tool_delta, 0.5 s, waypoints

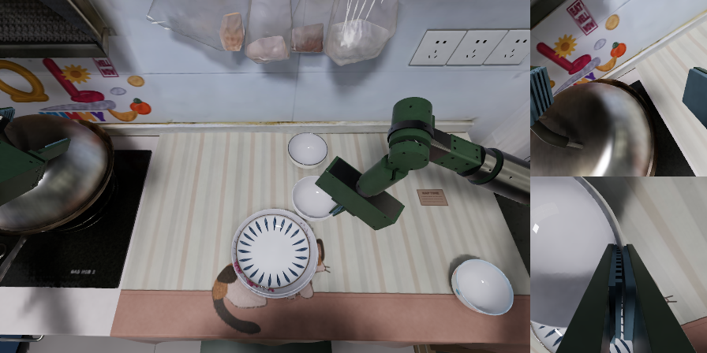R 157 606 249, -14 98 12, 77 19 -61, 2. L -375 346 279, 4 61 79, 84 41 -36, 86. Camera 718, -1 87 49, 100 1 0

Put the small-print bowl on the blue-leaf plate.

R375483493500493469498 L500500500
